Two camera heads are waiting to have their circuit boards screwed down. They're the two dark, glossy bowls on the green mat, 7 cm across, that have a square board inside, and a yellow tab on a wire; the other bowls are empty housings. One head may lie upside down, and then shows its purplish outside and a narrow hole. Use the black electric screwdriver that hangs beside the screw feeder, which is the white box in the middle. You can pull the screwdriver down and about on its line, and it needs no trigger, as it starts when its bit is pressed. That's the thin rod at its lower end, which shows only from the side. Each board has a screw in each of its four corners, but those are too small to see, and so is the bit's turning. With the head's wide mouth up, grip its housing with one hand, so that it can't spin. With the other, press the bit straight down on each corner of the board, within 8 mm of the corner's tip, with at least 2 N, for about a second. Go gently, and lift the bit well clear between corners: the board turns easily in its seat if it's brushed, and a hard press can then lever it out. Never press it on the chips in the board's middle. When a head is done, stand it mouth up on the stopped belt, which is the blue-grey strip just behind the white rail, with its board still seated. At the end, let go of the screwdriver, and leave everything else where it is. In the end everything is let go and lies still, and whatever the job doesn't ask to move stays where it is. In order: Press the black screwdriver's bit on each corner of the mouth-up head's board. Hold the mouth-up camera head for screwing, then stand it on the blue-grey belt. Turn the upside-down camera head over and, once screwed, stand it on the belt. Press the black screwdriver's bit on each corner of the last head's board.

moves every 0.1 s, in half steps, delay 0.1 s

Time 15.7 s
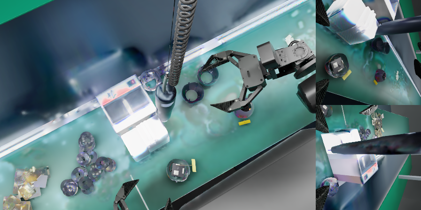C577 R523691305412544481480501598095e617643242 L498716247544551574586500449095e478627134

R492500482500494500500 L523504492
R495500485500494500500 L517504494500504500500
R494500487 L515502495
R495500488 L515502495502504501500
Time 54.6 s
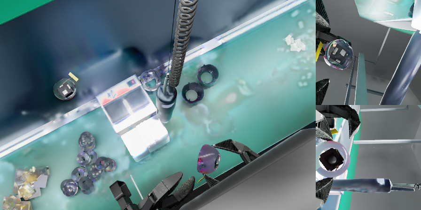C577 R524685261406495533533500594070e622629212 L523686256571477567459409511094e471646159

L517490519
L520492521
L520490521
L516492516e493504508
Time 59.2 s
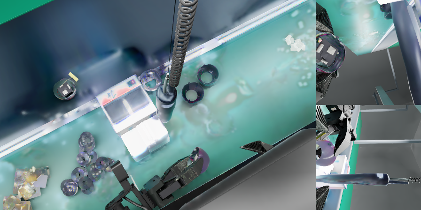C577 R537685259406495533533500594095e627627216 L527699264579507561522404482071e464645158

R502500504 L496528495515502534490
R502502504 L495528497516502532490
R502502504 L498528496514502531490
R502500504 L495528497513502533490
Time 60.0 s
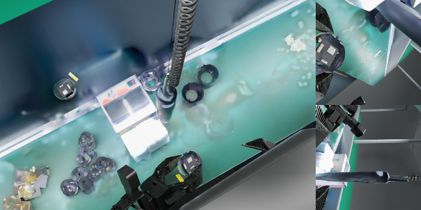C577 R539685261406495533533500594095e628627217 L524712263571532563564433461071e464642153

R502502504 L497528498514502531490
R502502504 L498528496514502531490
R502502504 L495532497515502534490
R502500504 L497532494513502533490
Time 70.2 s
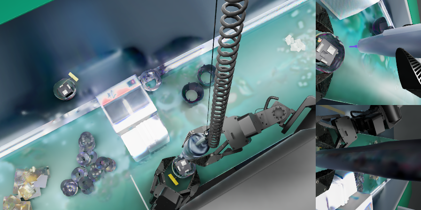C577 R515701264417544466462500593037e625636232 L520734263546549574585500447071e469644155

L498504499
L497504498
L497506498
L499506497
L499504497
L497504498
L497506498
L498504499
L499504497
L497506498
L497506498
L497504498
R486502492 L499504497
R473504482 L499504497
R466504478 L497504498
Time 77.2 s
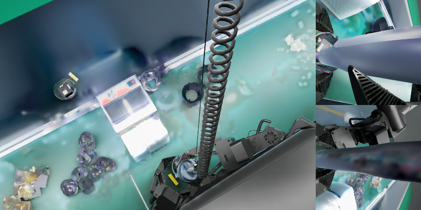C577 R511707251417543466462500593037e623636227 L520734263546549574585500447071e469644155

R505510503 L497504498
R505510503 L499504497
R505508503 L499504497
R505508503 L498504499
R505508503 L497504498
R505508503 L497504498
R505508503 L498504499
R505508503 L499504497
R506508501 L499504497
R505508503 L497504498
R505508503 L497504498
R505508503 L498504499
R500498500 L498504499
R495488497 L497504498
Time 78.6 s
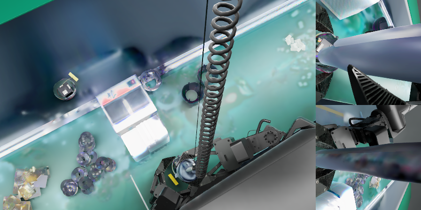C577 R511707251416543466462500593037e623636227 L520735263546549574585500447071e469644155

R500478500 L497504498
R505468503 L499504497
R520472509 L499504497
R532482513 L498504499
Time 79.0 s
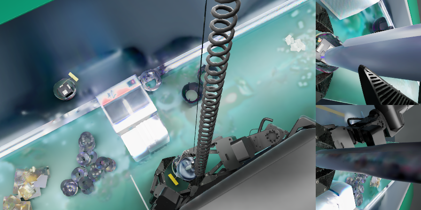C577 R512704252417544467463500593037e624634226 L520735263546549574585500447071e469644155

R528490511 L497504498
R515498506 L497504498
R508506502 L498504499
R504510500 L499504497
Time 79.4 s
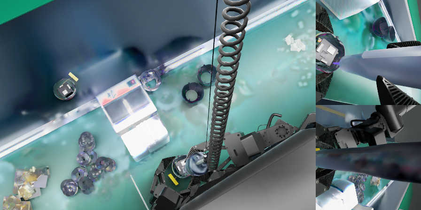C577 R517703255417544467463500593037e627633227 L520734263546549574585500447071e469644155

R502508501 L498504496
R498504499 L497504498
R497502498 L498504499
R497502498 L498504499
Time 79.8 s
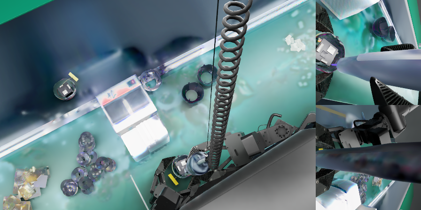C577 R517706255417545466463500593037e626633228 L520734263546549574585500447071e469644155

L497504498
R498500499 L497504498
L499504497
L499504497
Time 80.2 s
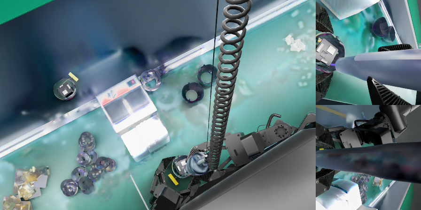C577 R518707255417545466463500593037e626633228 L520734263546549574585500447071e469644155

R497496498 L498504499
R498502499 L497504498
R502506501 L497504498
R505510503 L498504499
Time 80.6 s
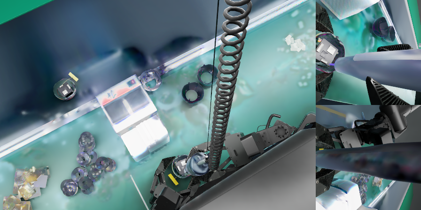C577 R517707255417544466462500593037e626634228 L520734263546549574585500447071e469644155

R505510503 L498504499
R505508503 L498504499
R505508503 L498504499
R505508503 L497504498
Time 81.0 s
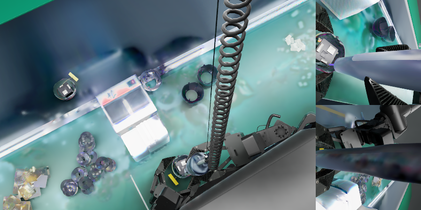C577 R518707255416543466462499593037e626634229 L520735263546549574585500447071e469644155

R505508503 L497504498
R505508503 L498504499
R505508503 L499504497
R505508503 L498504499
R505508503 L498504499
R505508503 L497504498
R505508503 L497504498
R505508503 L498504499
R505508503 L499504497
R505508503 L498504499
R500498500 L497504498
R497488498 L497504498
R494478503 L498504499
R493468508 L499504497
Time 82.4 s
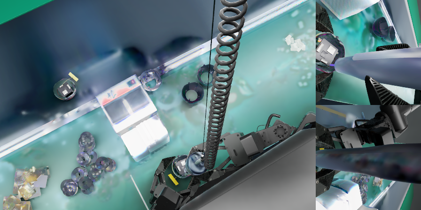C577 R517707255417544466463500593037e626634228 L520735263546549574585500447071e469644155

R489474524 L498504499
R485484535 L498504499
R483490534 L497504498
R487498523 L497504498
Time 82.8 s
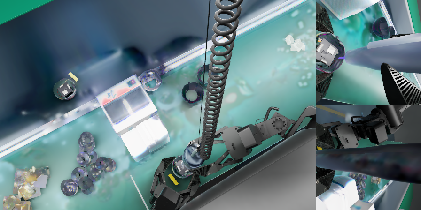C577 R515703259417544466463501593037e625635230 L520735263546549574585500447071e469644155

R492506514 L498504499
R496510507 L499504497
R499510502 L498504499
R498508499 L497504498
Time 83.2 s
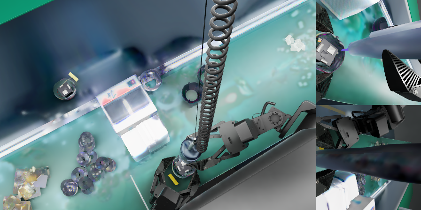C577 R514704262417544467463500593037e624637232 L520735263546549574585500447071e469644155

R498506499 L497504498
R498504499 L498504499
R501504498 L499504497
R500504500 L499504497
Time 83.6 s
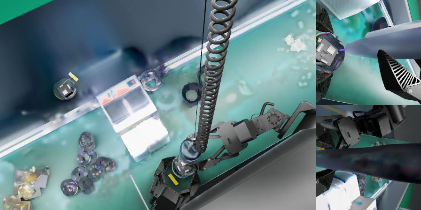C577 R514706262417544466462500593037e623637232 L520735263546549574585500447071e469644155

L498504499
L497504498
R498500499 L497504498
R502504501 L498504499
R504510500 L499504497
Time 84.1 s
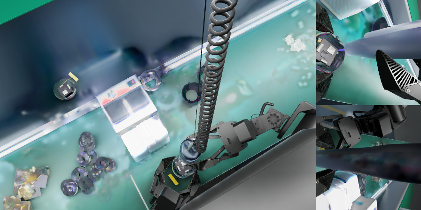C577 R514706262417544466462500593037e623637232 L520735263546549574585500447071e469644155

R508512502 L499504497
R507512504 L498504499
R505508503 L497504498
R505508503 L497504498
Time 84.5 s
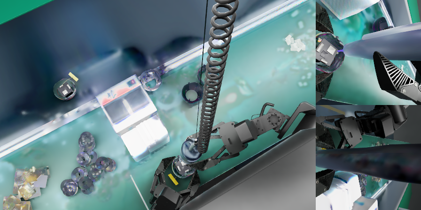C577 R514707262416543466462500593038e623638233 L520735263546549574585500447071e469644155

R505508503 L498504499
R505508503 L499504497
R505508503 L499504497
R505508503 L498504499
R505508503 L497504498
R505508503 L497504498
R505506503 L499504497
R505506503 L499504497
R505508503 L498504499
R505506503 L497504498
R505506503 L497504498
R503504502 L499504497
R502500501 L499504497
R498486503 L498504496
R494472506 L496502495
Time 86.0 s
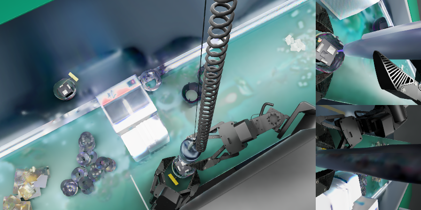C577 R514707262417544466463500593038e623638233 L520735263546549574585500447071e469644155

R488450514 L492496486
R481434521 L487488479
R477444540 L476470466
R474460550502502504490 L469452462503498499490
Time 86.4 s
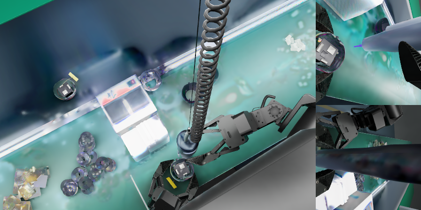C577 R512700266417545466463501593038e624637233 L518734259546551573585500447071e467642152

R472466558 L466448458
R471484559501504503490 L460454461501494498490
R468502565502508504490 L450458467501490498490
R470516561501508503490 L449462469503490499490
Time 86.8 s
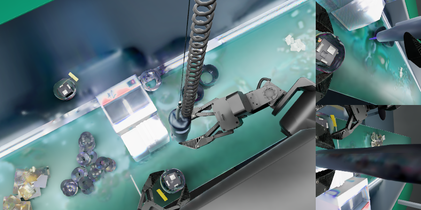C577 R508697277416545469466500594038e620641239 L509726251543551575587500450071e461634144

R471520555501506503490 L443470470503490499490
R471522555501506503490 L440476473501488498490
R471520550500508504490 L439478477500488500490
R477514536498506503490 L440478480503488499490
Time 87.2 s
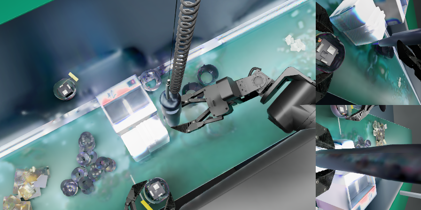C577 R504703289415545474471500596038e614645244 L497721245536551578591500458071e456626138

R484508521 L435478481503488499490e492470482
R488506514 L436484482500488500490e494474483
R492500507501500503540 L437486494503488499490
R493496501501500503540 L433488508503488499490
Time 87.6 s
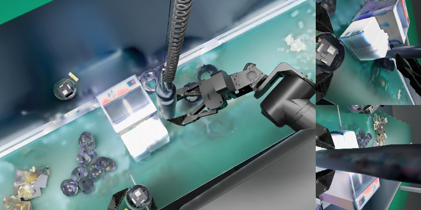C577 R501706293414544475473501596038e610647247 L484719242529551581594500467071e454621135

R495494497499500502540 L435492509502488501490
R498494499500500500538 L440492521502488501490
R501490498501500503524 L438496532503488499490
R501488498501500503514 L442494538503488499490
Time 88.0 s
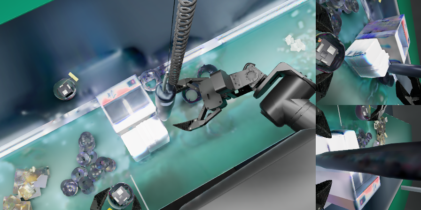C577 R501706294414545476473501596084e610647247 L471719244521551583597499476071e452620136

R519482504499500502506 L442494545502488501490
R534472510 L445492552504488500490
R541472512 L446488554504488500490e510524515
R541460509 L445494552503488499490
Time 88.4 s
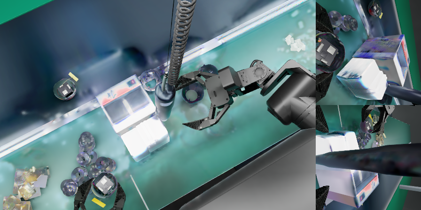C577 R506702295413544476473501596095e613645247 L459720251514552585599500484071e451623138

R543446509 L442492554504486500490
R541444509 L443492552504486500490
R528458504 L445492552504486500490
R513470501 L443492552504488500490
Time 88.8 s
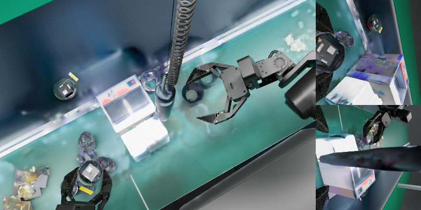C577 R514694298413544476474501596095e619642246 L448721260506552585600499494071e452628142

R508474498 L445492552504488500490
R504482498 L443492552503488502490
R499490497 L442492554504486500490
R496494495 L443490552504486500490e507530532
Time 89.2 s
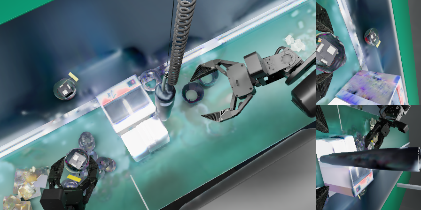C577 R516691298414544476474501596095e621640246 L436722269498552586600500503071e452633147

R496492495 L445492552504488500490
R498492496e507496504 L442490554504488500490
R498492496 L443490552503488502490
R498498496 L444490553503486502490
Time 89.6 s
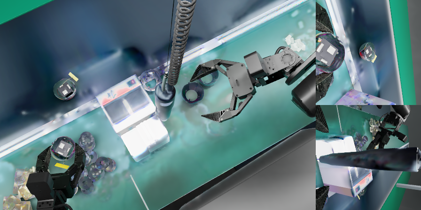C577 R516690298413544476473501596095e622640246 L425722278490551585599500512071e453639154

R497498498 L442492554503486499490
L444490553504488500490
L444490553504488500490
L444494553504486500490
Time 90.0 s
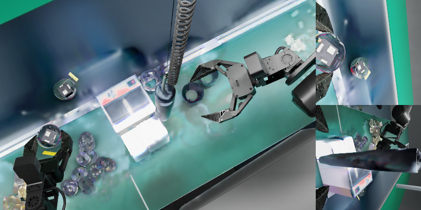C577 R516690298413544476473501596095e622640246 L414723286482552584598500521071e452643163

L445492552504486500490e506524554
L450500555504488500490
L448504558504486500490
L452504556503488502490
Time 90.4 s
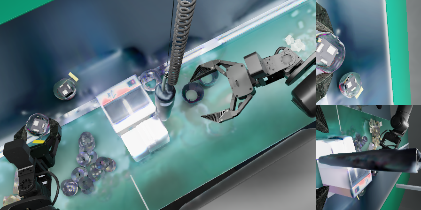C577 R516690298413544476473501596095e622640246 L403725295473551582595500531071e452648174

L462512554503490502490
L468518548503492499490
L477516544503492499490
L478508538503494502490
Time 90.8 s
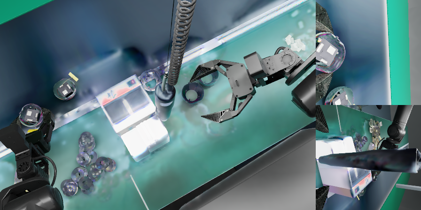C577 R516690298413544476473501596095e622640246 L395730303467551579592500538071e452650187

L490502526
L492502518
L495506518503500499490
L496508519
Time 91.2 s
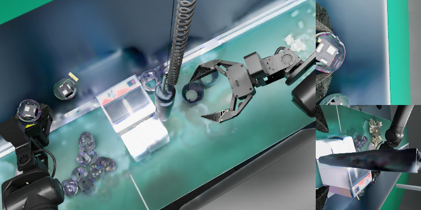C577 R516690298413544476473501596095e622640246 L392733307465551579591500540071e452650195

L497504517
L497502514503498502490
L497504514
L498504515
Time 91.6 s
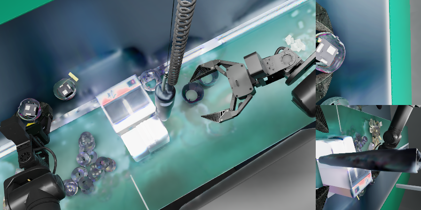C577 R516690298413544476473501596095e622640246 L391735309464551578591500541071e452650199

L499502513
L503502506
L505502503e493496501
L505502503e492498498
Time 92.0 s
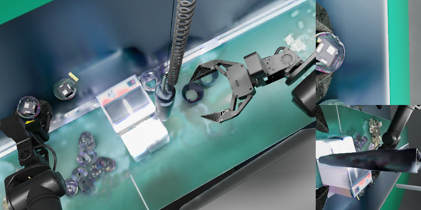C577 R516690298413544476473501596095e622640246 L390736311463550579591500542071e451650203

L508502502
L506502501
L506502501
L506502501
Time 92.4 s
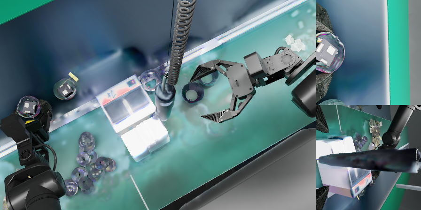C577 R516690298413544476473501596095e622640246 L390736311463549579591500542071e451649203

L504502500
L504502500
L504502500
hold
L503500499500500500524
L503500499500500500524
L500498500500500500520
L493490505502498501510
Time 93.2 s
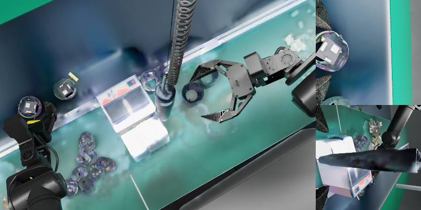C577 R516690298413544476473501596095e622640246 L392737310465551579591500541088e451650202

L491492504
L493494501
L495496501
L497498501
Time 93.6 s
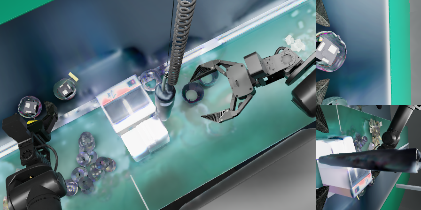C577 R516690298413544476473501596095e622640246 L391736311464550579591500541094e451650202

L502492492
L505482487
L510466471
L514454460
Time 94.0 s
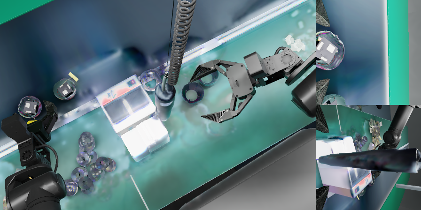C577 R516690298413544476473501596095e622640246 L392733309464550579591500542094e451650197

L521436452
L524426449
L521430459
L518440469
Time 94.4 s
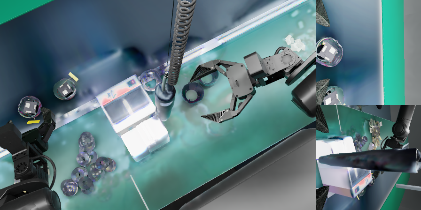C577 R516690298413544476473501596095e622640246 L396720301464550579591500542094e450648180

L511468481
L502490492
L500502496
hold
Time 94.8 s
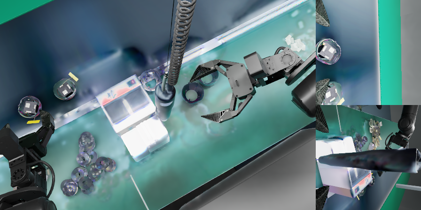C577 R516690298413544476473501596095e622640246 L397714298464550579591500542094e450647173

hold
hold
hold
hold
